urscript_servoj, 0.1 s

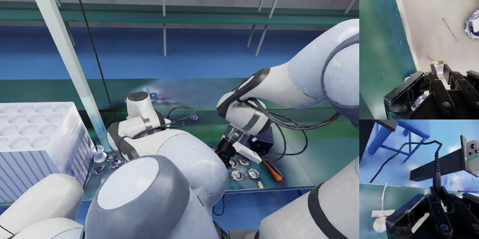R joints 13 2 -6 -153 39 113 -38, 242 -141 93, -55 51 -66, -6 76 64, 16. L joints 66 -59 -99 -145 -77 122 -56, 390 127 41, 2 0 -100, -99 15 -2, 20. Camera -87 10 742, 71 -4 -70, -2 -100 4
servoj([0.2182, 0.0315, -0.1043, -2.6685, 0.6723, 1.9782, -0.6658]) # right
rq_move(210) # right
servoj([1.1540, -1.0212, -1.7217, -2.5367, -1.3494, 2.1235, -0.9722]) # left
rq_move(196) # left

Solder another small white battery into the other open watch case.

rq_move(255) # right
servoj([1.1447, -0.9853, -1.7049, -2.5405, -1.3064, 2.1301, -0.3817]) # left
rq_move(255) # left
